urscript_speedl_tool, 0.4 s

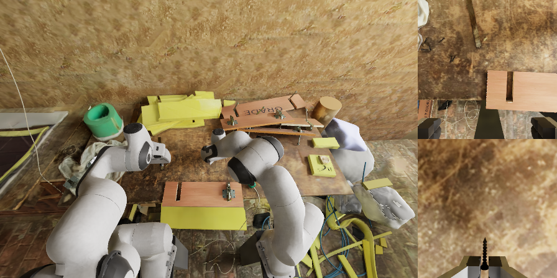R 49 1057 662, 0 100 0, 65 0 76, 7. L -291 763 437, -1 100 2, 100 1 4, 78. Camera 1091, -1 79 62, 100 1 0

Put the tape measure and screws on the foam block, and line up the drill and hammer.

speedl(in_tool([-0.047, 0.043, -0.020, 0.00, 0.00, 0.17]), a=5) # right
rq_move(242) # right
speedl(in_tool([0.000, 0.000, 0.000, 0.00, 0.00, 0.00]), a=5) # left
rq_move(0) # left
